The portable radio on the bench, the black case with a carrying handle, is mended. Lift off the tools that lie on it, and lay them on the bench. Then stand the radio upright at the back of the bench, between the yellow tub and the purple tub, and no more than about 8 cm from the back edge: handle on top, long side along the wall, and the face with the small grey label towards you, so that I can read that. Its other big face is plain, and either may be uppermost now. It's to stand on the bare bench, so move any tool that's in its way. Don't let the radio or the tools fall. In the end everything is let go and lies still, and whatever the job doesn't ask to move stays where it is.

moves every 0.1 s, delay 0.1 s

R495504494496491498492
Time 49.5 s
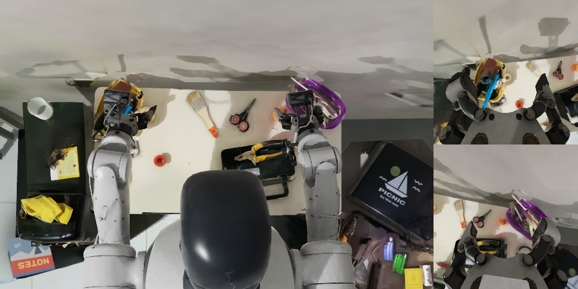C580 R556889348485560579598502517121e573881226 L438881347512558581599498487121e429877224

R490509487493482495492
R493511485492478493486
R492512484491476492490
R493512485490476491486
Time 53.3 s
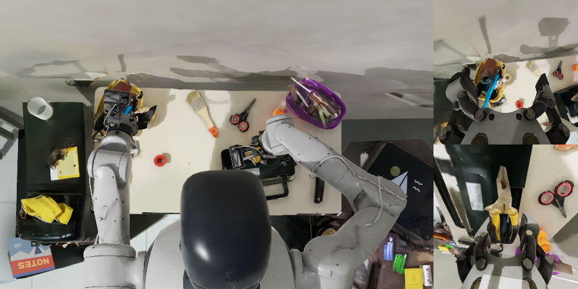C580 R533927317483598496478500597059e604852270 L438881347512558581599498487121e429877224

R499474499
R500471502e510475513
R500475504e509473514
R503482504
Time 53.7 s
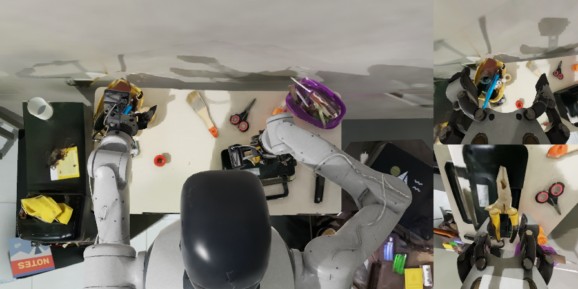C580 R532918316483598495478501598059e606847273 L438881347512558581599498487121e429877224

R501487503
R501494501
R500498501e502492504
Re501493504
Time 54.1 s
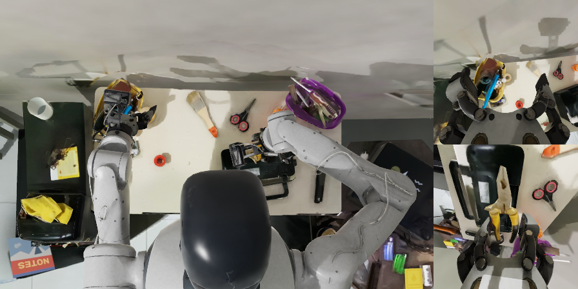C580 R532915316483598496478500597059e607843275 L438881347512558581599498487121e429877224

hold
hold
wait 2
R483499495
R467499491
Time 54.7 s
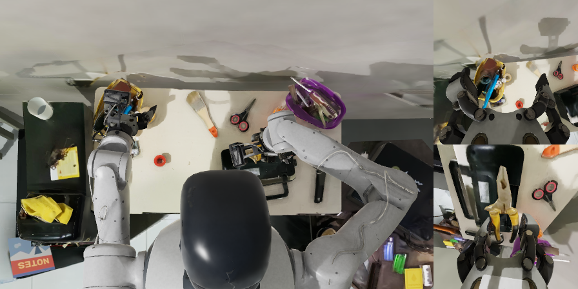C580 R532915317483599496478500598059e606842276 L438881347512558581599498487121e429877224

R447498484
R438498482500499501490e462504528
R433498480e456501530
R435497482500499500490
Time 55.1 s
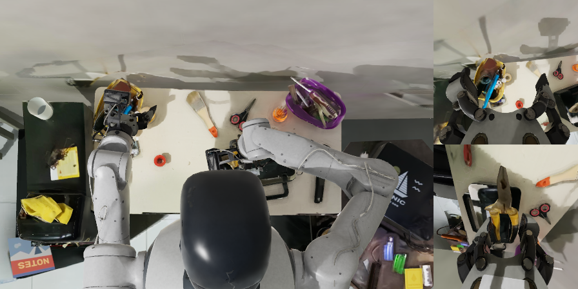C580 R512914311483598496480500598059e595845283 L438881347512558581599498487121e429877224

R435497482
R434498480
R439502481500499501490e447497517
R444506482e450492514
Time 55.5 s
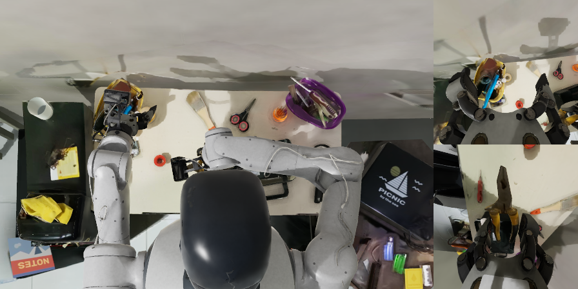C580 R487914304483598496481501598059e576848291 L438881347512558581599498487121e429877224

R467520491
R484533495
R497543496
R498545496e490511494
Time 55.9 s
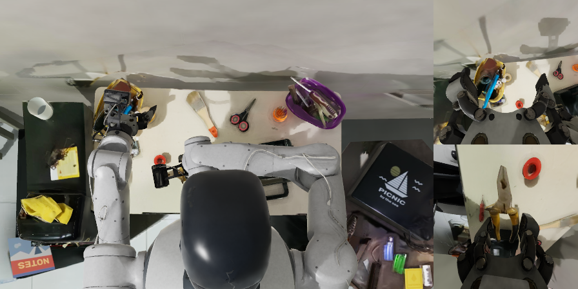C580 R476924302482598497481500598059e564848293 L438881347512558581599498487121e429877224

R499538496e491508495
R500530498
R499520497
R499514497
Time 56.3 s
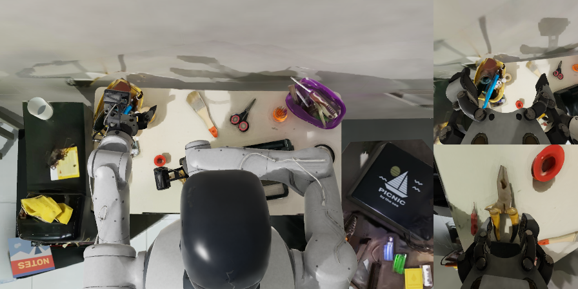C580 R476938301483598497481500598059e561852291 L438881347512558581599498487121e429877224

R498506498500500500520
R498502498500500500520
R498500498500500500517
R499500498
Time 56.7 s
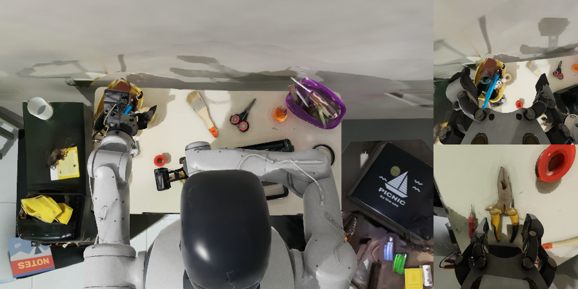C580 R476940301483598497481500598077e560853290 L438881347512558581599498487121e429877224

R499500498
hold
hold
hold
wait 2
